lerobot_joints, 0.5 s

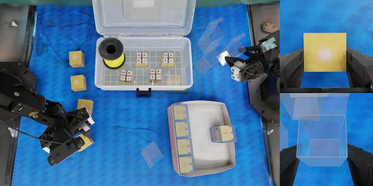R joints 5 -32 86 99 -43 -50, 125 -315 64, 64 39 -66, 52 -86 0, 50. L joints -20 -5 55 -47 23 76, -160 194 49, -40 -28 -87, -57 82 0, 39. Camera -138 10 678, 20 0 -98, 1 -100 0
{"right_j1.pos": 4.9, "right_j2.pos": -31.9, "right_j3.pos": 85.8, "right_j4.pos": 99.4, "right_j5.pos": -42.6, "right_j6.pos": -49.7, "right_grip.pos": 81, "left_j1.pos": -20.2, "left_j2.pos": -5.2, "left_j3.pos": 54.8, "left_j4.pos": -47.2, "left_j5.pos": 22.7, "left_j6.pos": 75.7, "left_grip.pos": 62}

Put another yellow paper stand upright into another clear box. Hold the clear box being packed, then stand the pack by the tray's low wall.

{"right_j1.pos": 5.3, "right_j2.pos": -51.9, "right_j3.pos": 76.3, "right_j4.pos": 122.3, "right_j5.pos": -54.4, "right_j6.pos": -84.6, "right_grip.pos": 63, "left_j1.pos": -6.8, "left_j2.pos": -19.3, "left_j3.pos": 54.3, "left_j4.pos": -39.8, "left_j5.pos": 37.5, "left_j6.pos": 65.9, "left_grip.pos": 44}
